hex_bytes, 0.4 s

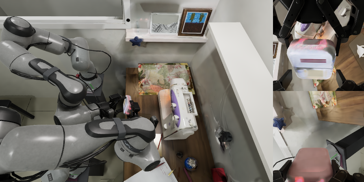R -39 757 334, -28 42 86, -25 84 -49, 81. L -72 762 359, 73 49 48, -25 84 -48, 88. Camera 1064, 0 86 50, 100 0 0

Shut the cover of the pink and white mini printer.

80B8028037F980081188180F8018157FF8017FF001
